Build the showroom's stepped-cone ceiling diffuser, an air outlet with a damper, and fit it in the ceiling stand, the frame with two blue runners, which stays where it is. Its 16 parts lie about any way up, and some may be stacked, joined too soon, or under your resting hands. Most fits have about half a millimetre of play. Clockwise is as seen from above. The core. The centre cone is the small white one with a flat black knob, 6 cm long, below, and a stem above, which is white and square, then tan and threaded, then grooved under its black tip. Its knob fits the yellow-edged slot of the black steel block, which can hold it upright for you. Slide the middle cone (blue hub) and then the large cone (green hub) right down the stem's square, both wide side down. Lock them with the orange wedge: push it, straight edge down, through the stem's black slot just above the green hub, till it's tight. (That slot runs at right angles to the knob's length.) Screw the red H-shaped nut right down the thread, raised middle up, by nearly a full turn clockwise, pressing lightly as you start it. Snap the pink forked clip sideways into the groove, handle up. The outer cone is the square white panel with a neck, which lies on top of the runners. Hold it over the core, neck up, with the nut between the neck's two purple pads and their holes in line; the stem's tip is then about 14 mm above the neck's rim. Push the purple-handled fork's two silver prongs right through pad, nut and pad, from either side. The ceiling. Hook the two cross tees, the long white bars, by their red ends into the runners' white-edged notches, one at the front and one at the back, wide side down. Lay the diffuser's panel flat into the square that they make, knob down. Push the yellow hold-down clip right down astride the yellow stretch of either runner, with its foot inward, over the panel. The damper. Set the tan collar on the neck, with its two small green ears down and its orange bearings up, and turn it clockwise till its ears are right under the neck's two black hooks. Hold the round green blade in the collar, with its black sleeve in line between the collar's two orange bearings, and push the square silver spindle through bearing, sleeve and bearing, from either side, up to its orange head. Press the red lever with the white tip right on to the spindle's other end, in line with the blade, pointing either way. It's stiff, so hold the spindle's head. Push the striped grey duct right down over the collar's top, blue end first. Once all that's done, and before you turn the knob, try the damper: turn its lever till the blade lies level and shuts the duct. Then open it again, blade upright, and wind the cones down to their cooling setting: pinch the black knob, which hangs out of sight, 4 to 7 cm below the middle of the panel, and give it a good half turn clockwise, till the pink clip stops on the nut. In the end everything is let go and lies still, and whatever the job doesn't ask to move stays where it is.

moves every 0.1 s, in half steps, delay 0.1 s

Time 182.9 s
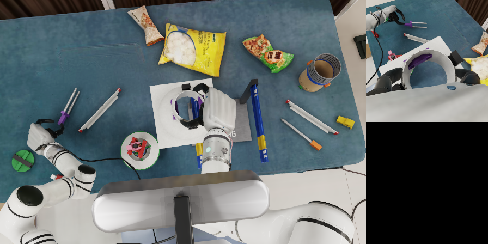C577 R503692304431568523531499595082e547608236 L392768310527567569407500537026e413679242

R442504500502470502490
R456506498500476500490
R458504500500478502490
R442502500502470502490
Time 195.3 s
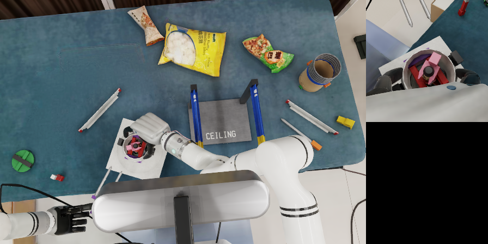C577 R466741285454577456432501573082e553651268 L443738240588513545487599496012e391633198

L538524502503486488494
L529524513505490492494e485536505
L525522514503492494494
L521518510502494496494
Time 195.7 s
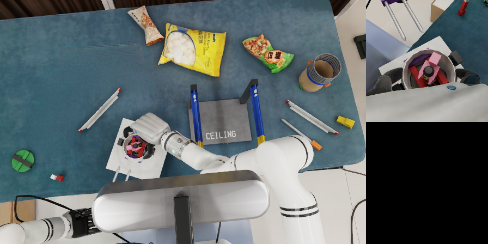C577 R466741285454577456432501573082e553651268 L450742242584507553494600497012e389639199

L517514508502496498494
L513512507502496498494
L511510507
L512510505502496498494
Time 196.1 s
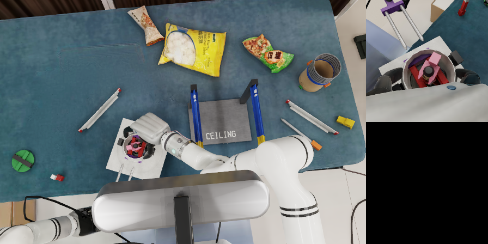C577 R466741285454577456432501573082e553651268 L452745243583506555495600497012e388642201

L512510505
L512510505502496496494
L510506505e496514500
L504504502
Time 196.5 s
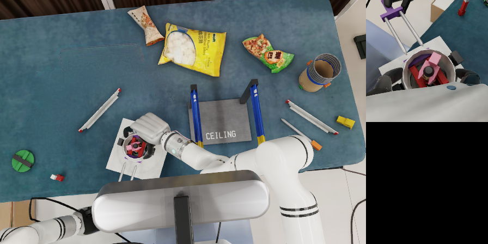C577 R466741285454577456432501573082e553651268 L454746244582504557496600499012e388644202

hold
hold
hold
L500500504
L501500508498502502494
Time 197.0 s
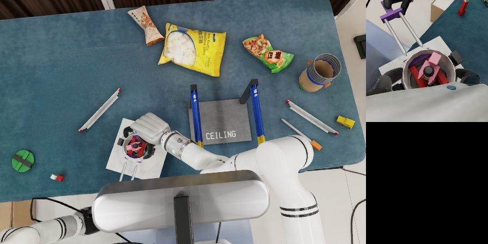C577 R466741285454577456432501573082e553651268 L454746245582504557496600499012e388644203

L503500510
L505498513
L503500512
L503502512
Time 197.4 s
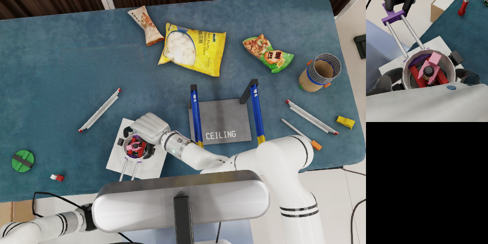C577 R466741285454577456432501573082e553651268 L455746247583505556495600498012e388644205

L503502506
L503500506
L503500510
L503500510
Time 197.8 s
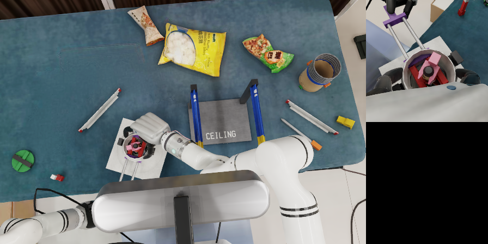C577 R466741285454577456432501573082e553651268 L455746249583505556495600498012e388644207

L505500513
L505500513
L503500510
L503500510
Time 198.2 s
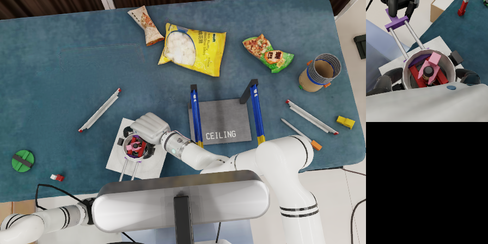C577 R466741285454577456432501573082e553651268 L456746251583505556495600498012e389645209

L505500513
L505500515
L505500515
L505500515
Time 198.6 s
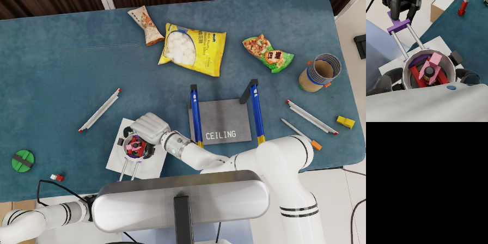C577 R466741285454577456432501573082e553651268 L457746254583505556495600498012e389645211

L505500515
L505500515
L503500510
L503500510
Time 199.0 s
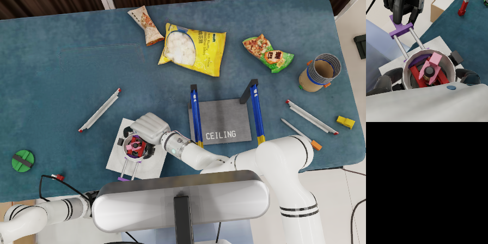C577 R466741285454577456432501573082e553651268 L457746256583505556495600498012e390646213

L505500513
L505500515
L505500513
L503500508
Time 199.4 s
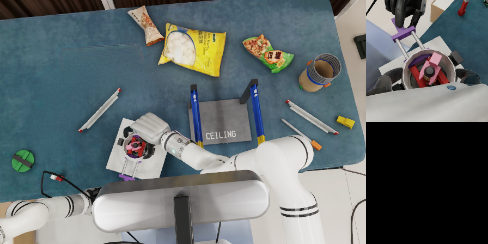C577 R466741285454577456432501573082e553651268 L458746259583505556495600498012e390646214

L503500510
L505500513
L505500515
L505500513e500510502
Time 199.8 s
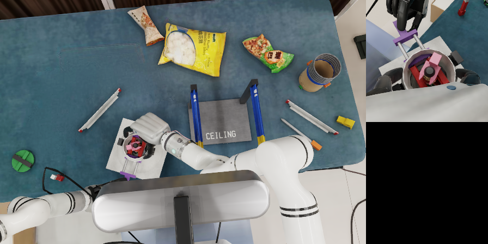C577 R466741285454577456432501573082e553651268 L459746261583505556495600498012e391647216

L503500508
L503500508
L503500512
L505500515
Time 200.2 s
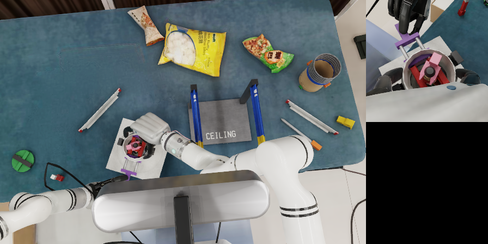C577 R466741285454577456432501573082e553651268 L459746263583505556495600498012e391648217

L505500513
L505500513
L505500513
L505500513
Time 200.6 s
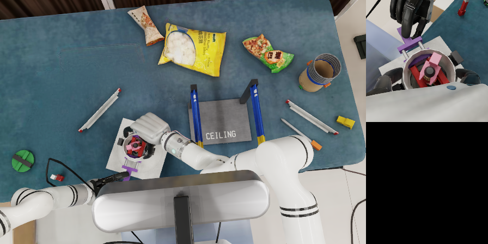C577 R466741285454577456432501573082e553651268 L460746266583505556495600498012e391649218

L505500513
L505500515
L503500510
L503500508
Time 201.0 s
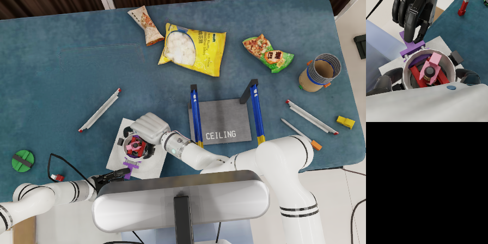C577 R466741285454577456432501573082e553651268 L461746268583505556495600498012e392649220

L503500510
L505500513
L505500513
L503500506
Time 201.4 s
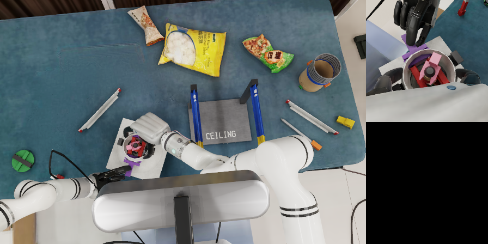C577 R466741285454577456432501573082e553651268 L461746270583505556495600498012e392650221

hold
hold
hold
R500500500500500500514 L500500502500500500514
L500500502500500500505
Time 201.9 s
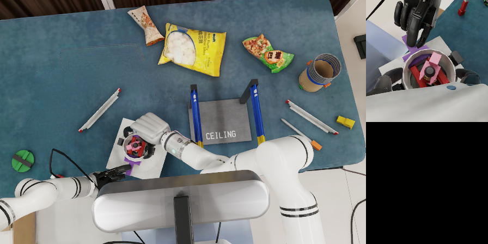C577 R466741285454577456432501573082e553651268 L462746270583505556495600498012e393650221

hold
R500500500500500500494
R500500498500500500493
hold
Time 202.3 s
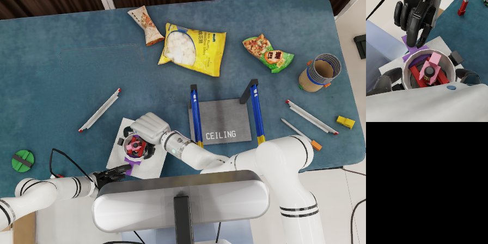C577 R466741285454577456432501573084e553651268 L462746270583505556495600498012e393650222

hold
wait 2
R500500498498500498517 L498500498500500500517
R500500498498500498517 L496500498500500500517
R500500500500500500509 L496500498500500500510
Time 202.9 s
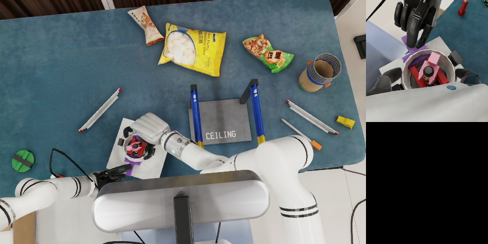C577 R466741284454577455432502573089e553651268 L462746271583505556496600498020e393650221

R500500504 L496500498
R500500504 L498500496
L498500496
R500498504 L498500496
R500498504 L498502496
R500498504 L498502496
R500500504 L498500496
R500500504 L500500496
L500502496
L500502496
L500502496
L500502496
L500500496
hold
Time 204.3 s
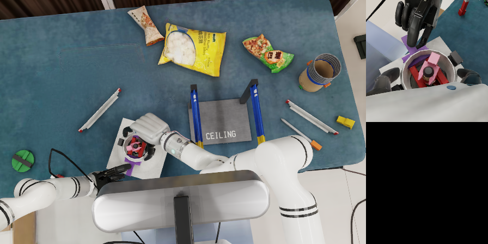C577 R466741285454577455432501573090e553651268 L461746270583505556495600498021e392650221

hold
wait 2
R515476514 L475500484
R528454525 L453498467
R534438525500502500500 L445494468500498502500
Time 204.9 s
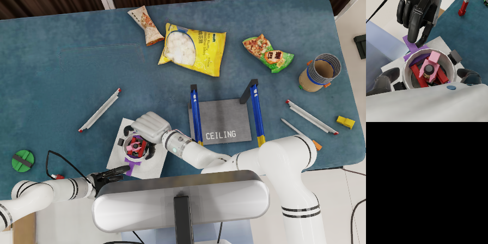C577 R469737288454577456432501573090e556647268 L457746267583505555495600499021e391649217

R533438511500504498500 L452486477500500504500
R531440507500506498500 L458484482
R541426508500510496460 L463452506504506517496
R553414509498514496460 L469420529507512529500
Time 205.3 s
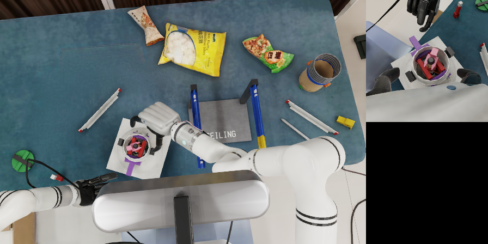C577 R476724290453577458435502576075e563634263 L449741264583509554490600498021e390643211

R559428512500516496460 L476420538511516531500
R561454510500516496473 L479442528507514527500e524448502
R563466508499516494484 L482454524506514523500e518466502
R538478506500510496500 L488474515503508512500
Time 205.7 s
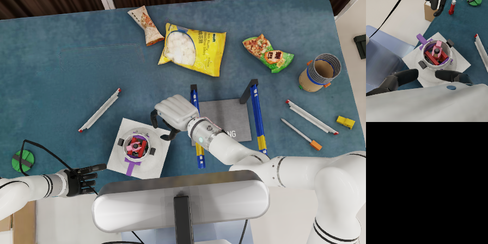C577 R489712292451579464445504583024e570621255 L445728270586522547472596506021e395631212

R542490506500510498500 L488484517503506514500
R560498508500514496500 L486486521504510519500
R575496515501520494500 L483480528508512523500
R545496508500512496500 L488488515503506514500
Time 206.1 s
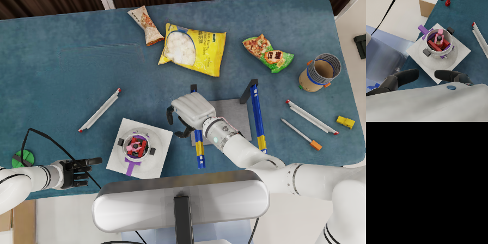C577 R500711294450581469453505588024e574617250 L442724275585531543461592510021e398627214

R543498508500512498500 L490494515503508514500
R559500510500516496500 L484500519504510519500
R575500515499520494500 L486498525506512521500
R545498510500512498500 L490500515503508512500
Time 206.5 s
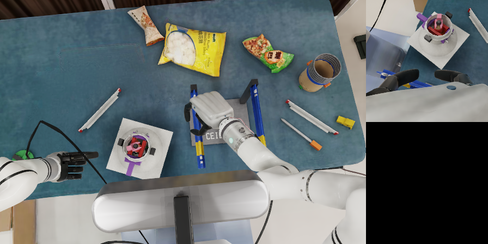C577 R511710297449582474462506592024e578615247 L439724278583540539451586516021e401625217

R543500514500512498500 L492504515503508512500
R556502520498514496500 L486510519504510519500
R569500529499518494500 L486510525506512523500
R543502516500512496500 L492506515503508514500
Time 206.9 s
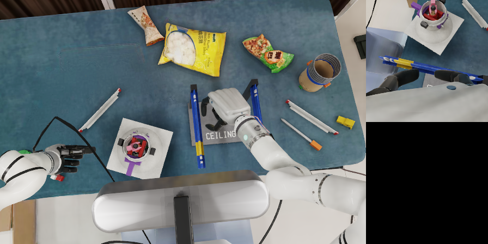C577 R521710301450584479471507595023e581613243 L436725282580549536442579521021e403625221

R543500514500512498500 L492508515503508512500
R559502516498516496500 L486512521504510519500
R572500521500518496500 L486514525504512522500
R543500512500512498500 L493508513503508514500
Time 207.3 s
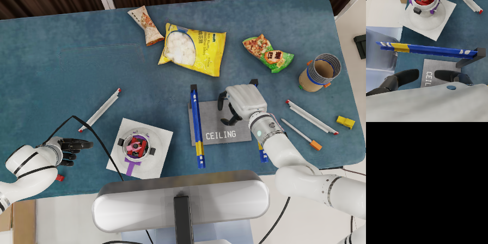C577 R532710305450585485481507598023e584612241 L434726286575557532435571527021e405626225

R545502508498512498500 L493510513503508512500
R559500510498514496500 L486512519502510518500
R575500515500518496500 L486514525504512522500
R545500510500512498500 L492510515503506512500
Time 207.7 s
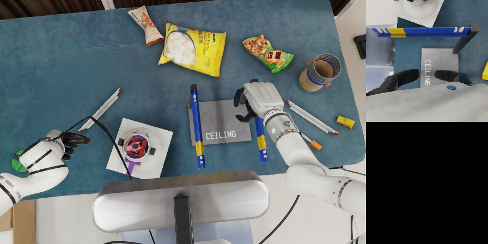C577 R543710307450586489491507599023e587612238 L431728290570565530429562533021e408627229

R546500506500512496500 L493512513503508512500
R560498506500516496500 L486514521504510519500
R572500507500520496500 L486518525504512522500
R546502505500512498500 L493512513503508514500
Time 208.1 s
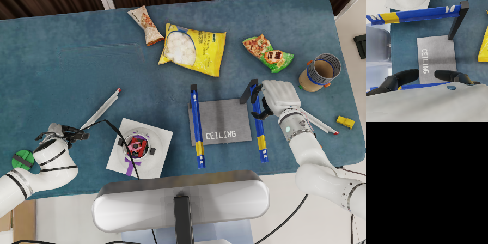C577 R554710309452588495501507600023e589611235 L428731294564572528424552539021e410629234

R546504503498512498500 L493516513503508514500
R560506502498516496500 L486522519504508519500
R576508503500520496500 L486526523504512520500e513532529
R546506501500512496500 L493516513501508512500
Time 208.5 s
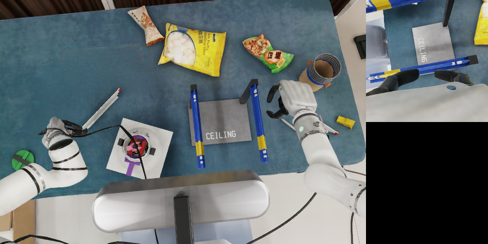C577 R566711310454589499511507599023e591611234 L426734298556579526421541545021e413633239

R544516498500512496500 L490520515503506512500
R552526499500516496500 L486530521504508519500
R567534497498518496500 L486538523504512522500
R539520496500510498500 L495524514501508514500
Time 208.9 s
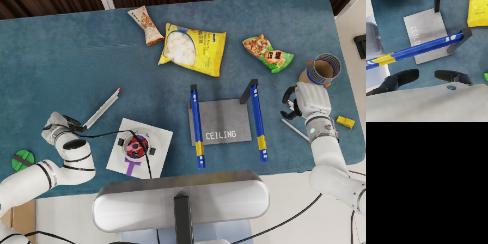C577 R576716310457590504521506597023e592614237 L423739302548584526419531551021e416638243

R536528500500508496500 L493530511501508514500
R544544502500512496500 L486542521504510519500
R554552503498514496500 L486556521504512522500
R532530503500508498500 L495536512501508514500
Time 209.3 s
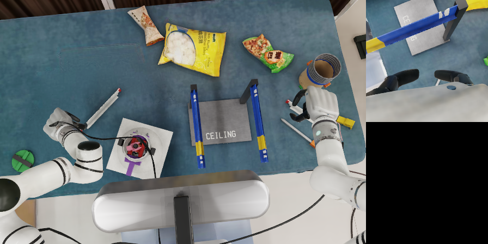C577 R585723310459591508529505595023e593618243 L420746306539588526419519556021e420646248

R528534503500508498500 L497542510501508512500
R536548506500510498500 L488556519504508517500
R544560504498510496500 L488574515502510518500
R528536505500506498500 L495550506499506510500
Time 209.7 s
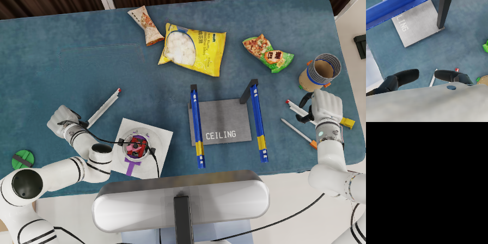C577 R592732311462592510536504593023e594626249 L418756310531591526421509561021e425657252

R526536505500506498500 L495548508501506510500
R535546508500510498500 L488558517505508515500
R542560504498512498500 L489576511502508516500
R528536503500508498500 L496550504499506510500
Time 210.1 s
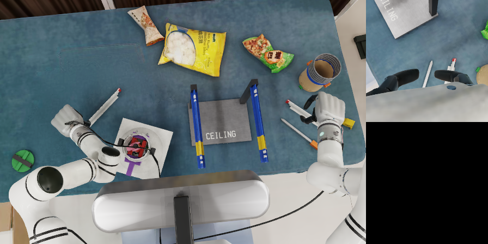C577 R599741313464592513541504591023e595634255 L416767313523593527423500564021e429667253

R526536503500508498500 L502522496
R535548508500510498500
R544560504498512498500
R528536503500508498500
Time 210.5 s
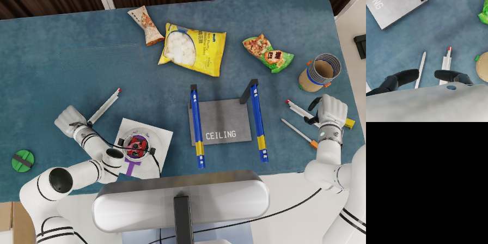C577 R606750314466593515547503588023e596644259 L416769313523594526424500565021e431672253

R526536503500508498500
R535548508500510498500
R542556502498510498500
R526538499498506500500
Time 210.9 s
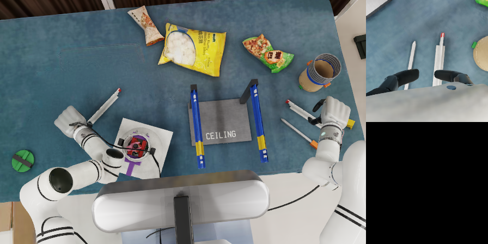C577 R613759316469594517552501586023e597652261 L416769313523594526424500565021e431672253

R520532500500506500500
R520530504500506498500
R518530500500506498500
R516524502500506500500
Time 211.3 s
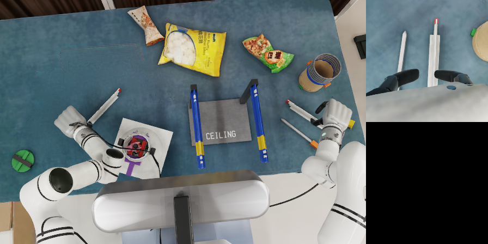C577 R617764316471594518555500584023e597659261 L416769313523594526424500565021e431672253

R514520499
R510514501
R508514499498504500500
R506512501
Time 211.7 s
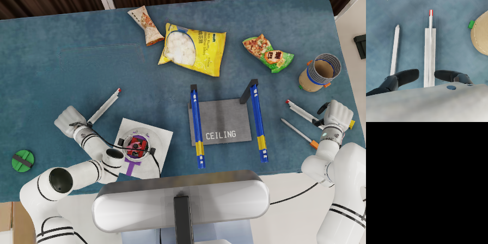C577 R620768316472594519557500582023e597662261 L416769313522594526424500565021e431672253

R506512501
R508512501500502500500
R504510498
R500506498
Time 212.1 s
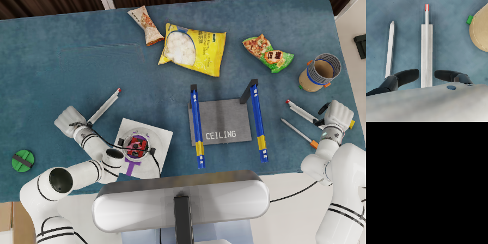C577 R621770317472594519558500582023e597665261 L416769313522594526424500565021e431672253

hold
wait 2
R494520503 L505520507
R487540507 L509540511
R485542505 L513542507
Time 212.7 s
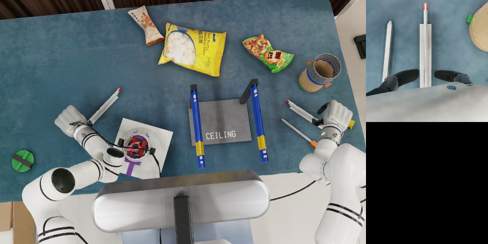C577 R620773318472594520558500581023e596668261 L416773315522594527424499565021e432675253

R490532503 L512534503
R496518504500500500489 L508520503500500500489
R496512500500500500489 L506514501500500500489
R500504500500500500488 L502506502500500500488
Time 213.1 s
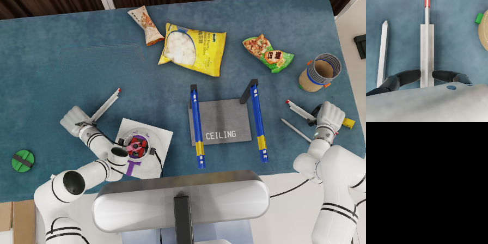C577 R618778318472594519558501581009e595673262 L418777315522594526424499565008e435680252

R500500500500500500492 L502502500500500500493
hold
hold
hold
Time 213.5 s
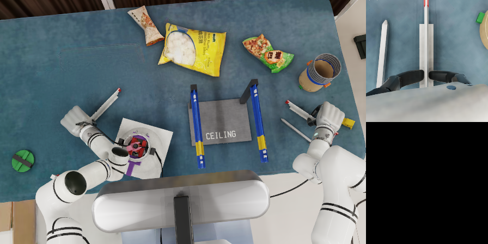C577 R618778318472594519558501581006e595671262 L418778315522594526424499565005e435679252

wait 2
R500478500 L502478500
R500456500 L502456500
R501440506 L497438508
R499440506 L495436508
R500466504 L495460508
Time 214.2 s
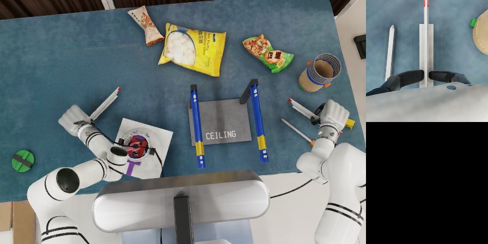C577 R618768318472594519558501581006e596665262 L419769314522594525424500565005e433674253

R500486504 L495482508
L500494504
L502496502
L500496502
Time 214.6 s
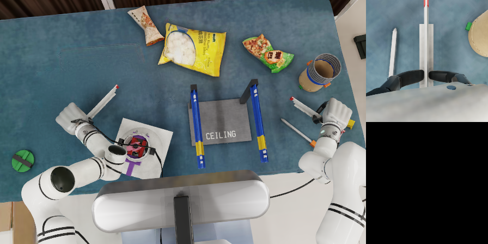C577 R618767318472594519558501581006e597662262 L418767315522594526424500565005e432671254

L500496504
L500496504
L500496504
L500496504
L500496504
L500496504
L500496504
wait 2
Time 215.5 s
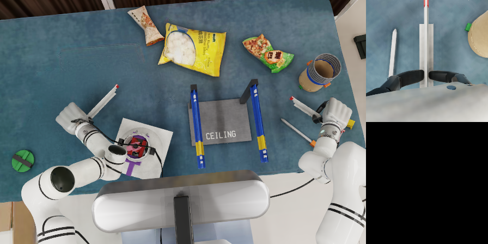C577 R618767318472594519558501581006e596662262 L418766315522594526424500565005e432668254

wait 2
L533470493502510498500
L568438485507518495500
L584422486509522495500
L582422486508522497500
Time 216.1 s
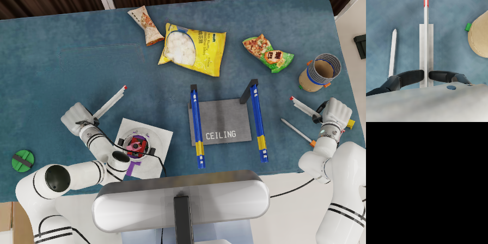C577 R618767318472594519558501581006e596662262 L429757313527592527431499572005e432662254

L582422486508524497500
L582422484509524495500
L580422482507522495500
L582424480504524496500
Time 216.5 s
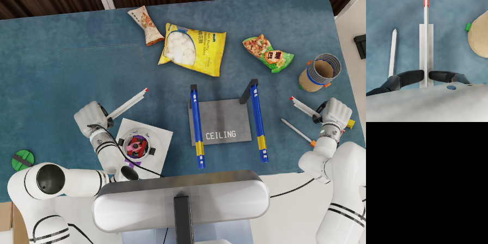C577 R618767318472594519558501581006e596662262 L446742309535590526444498583005e434651254

L581426474502526496500e505450490
L580428468498526498500e501446486
L580428464494526497500
L580426462492528497500
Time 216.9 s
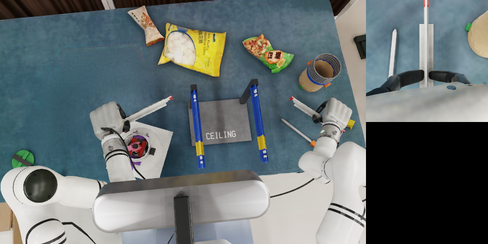C577 R618767318472594519558501581006e596662262 L463727302540590518461500592005e435639251

L579430457488530499500
L579430455488530499500
L583432454488528497500
L583436452488528499500
